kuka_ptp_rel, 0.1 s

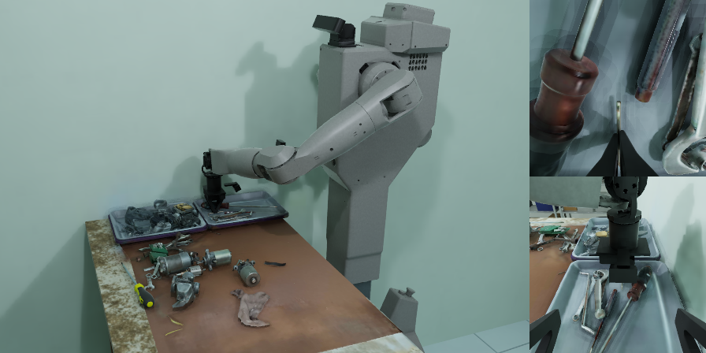R joints 59 13 -8 139 3 -1 16, 280 -242 162, 98 2 -21, 2 -100 0, 89. L joints 59 -2 -92 -66 -33 -17 77, 488 -248 22, 0 1 -100, 0 100 1, 2. Camera 976 1631 868, -33 -88 -34, -94 35 0

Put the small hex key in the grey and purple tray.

L: PTP_REL {A1 -0.90, A2 0.04, A3 1.17, A4 -0.04, A5 -0.97, A6 -0.27, A7 0.62}
L: GRIP(0.0)
